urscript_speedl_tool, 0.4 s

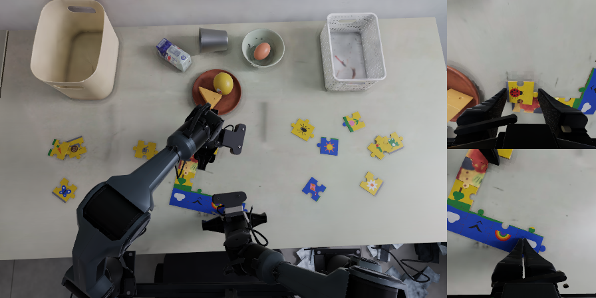R 27 819 1, -6 92 38, 99 2 12, 0. L -36 806 183, 0 100 1, -21 1 -98, 63. Camera 834, 0 98 21, 100 0 0

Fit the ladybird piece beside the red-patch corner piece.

speedl(in_tool([0.002, 0.000, 0.001, 0.00, 0.00, 0.00]), a=5) # right
rq_move(255) # right
speedl(in_tool([0.000, -0.002, 0.000, 0.00, 0.00, 0.00]), a=5) # left
rq_move(99) # left
